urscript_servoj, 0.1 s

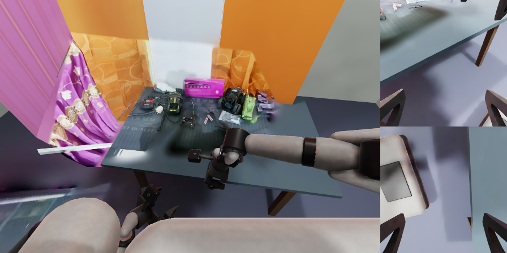R joints -38 27 -73 -96 18 59 -21, 410 -21 142, 5 18 -98, 97 -26 0, 89. L joints 40 58 -9 -116 15 -16 -18, 337 144 112, 65 -65 -40, -71 -71 0, 89. Torso joints 555. Base. Camera 64 60 770, 69 0 -72, 0 -100 0
servoj([-0.6571, 0.4715, -1.2654, -1.6724, 0.3178, 1.0333, -0.3647]) # right
rq_move(3) # right
servoj([0.6901, 1.0148, -0.1631, -2.0191, 0.2664, -0.2741, -0.3114]) # left
rq_move(2) # left
set_torso([0.555])
set_base([0.000, 0.000, 0.0000])

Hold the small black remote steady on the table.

set_base([0.010, 0.001, 0.0000])
